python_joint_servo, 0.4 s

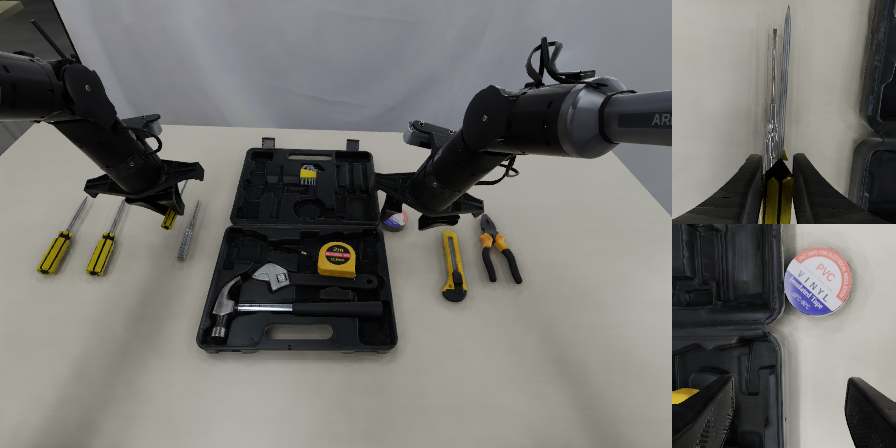R joints 9 104 -65 13 38 11, 371 -148 92, 28 22 -93, -4 -97 -24, 58. L joints -9 109 -73 -10 48 -6, 395 223 76, 19 -15 -97, 8 -98 17, 15. Camera 17 -23 472, 66 -3 -75, 0 -100 4
right.servo_j([0.156, 1.820, -1.138, 0.234, 0.670, 0.194])
right.gripper.move(0.058)
left.servo_j([-0.162, 1.910, -1.271, -0.166, 0.831, -0.105])
left.gripper.move(0.015)

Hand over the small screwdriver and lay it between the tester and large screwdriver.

right.servo_j([0.103, 1.775, -0.987, 0.036, 0.578, 0.288])
left.servo_j([-0.155, 1.873, -1.184, 0.019, 0.798, -0.201])
left.gripper.move(0.000)
